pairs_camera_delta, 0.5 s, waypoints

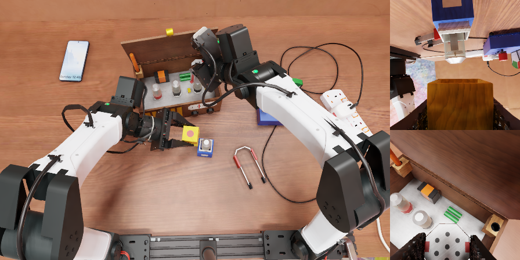R 11 -170 715, -51 -29 81, 71 -67 20, 39. L -13 15 692, 88 20 42, 11 -97 23, 42. Camera 792, 0 -32 -95

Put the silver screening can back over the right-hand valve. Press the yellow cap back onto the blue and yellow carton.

R: position x=+1 y=+6 z=+17 rotation rx=-1.5 ry=+1.7 rz=-0.6 grip=-6 | L: position x=+0 y=+0 z=-1 rotation rx=+0.3 ry=-0.2 rz=+0.0 grip=-11
